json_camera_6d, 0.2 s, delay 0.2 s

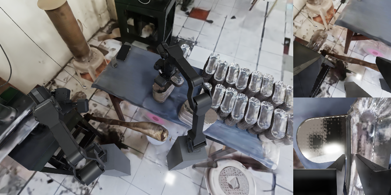R 128 -113 913, 6 36 93, 68 -70 22, 12. L -357 27 764, 1 -16 99, 100 -2 -2, 84. Camera 915, -2 -48 -87
{"right": {"position": [0.128, -0.113, 0.913], "rotation": [-0.733, -0.618, 0.285, 0.677, -0.701, 0.224], "gripper": 0.012}, "left": {"position": [-0.357, 0.027, 0.764], "rotation": [-0.021, -0.986, -0.163, 1.000, -0.019, -0.016], "gripper": 0.084}}

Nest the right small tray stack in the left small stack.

{"right": {"position": [0.193, -0.112, 0.911], "rotation": [-0.212, -0.885, 0.415, 0.968, -0.248, -0.034], "gripper": 0.006}, "left": {"position": [-0.357, 0.027, 0.764], "rotation": [-0.020, -0.986, -0.163, 1.000, -0.018, -0.017], "gripper": 0.085}}
